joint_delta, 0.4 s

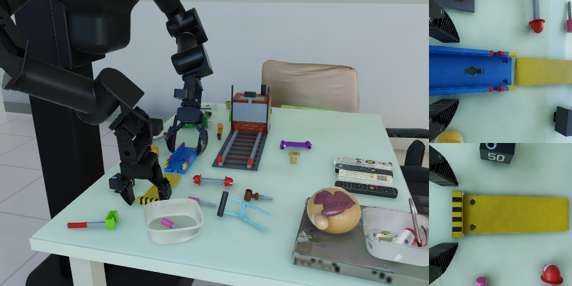R joints 7 -62 42 -116 17 32 46, 213 -268 10, -1 22 -98, 100 3 0, 83. L joints -19 49 -73 -118 6 43 -24, 203 50 22, 2 -49 -87, -100 -4 0, 83. Camera 648 -1114 556, -26 89 -37, 96 28 0

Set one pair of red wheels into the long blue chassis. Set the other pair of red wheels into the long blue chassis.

R488456489432509513552501 L505603514384507499492501
